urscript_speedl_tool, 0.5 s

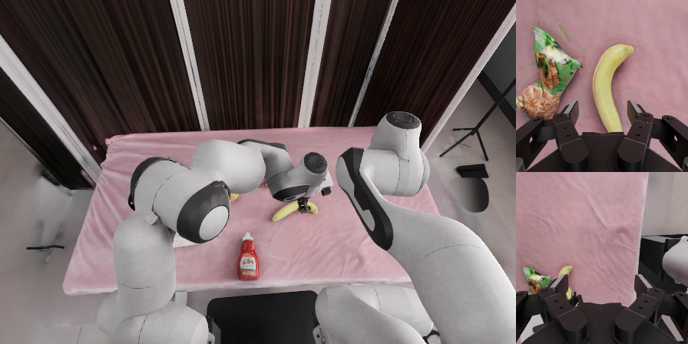R 291 795 449, -1 100 -2, 3 -2 -100, 85. L 127 1005 570, -6 98 19, 26 20 -95, 62. Camera 1102, -2 82 57, 100 2 0

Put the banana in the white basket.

speedl(in_tool([0.000, 0.000, 0.000, 0.00, 0.00, 0.00]), a=5) # right
rq_move(0) # right
speedl(in_tool([0.000, 0.000, 0.085, 0.03, 0.02, -0.04]), a=5) # left
rq_move(69) # left
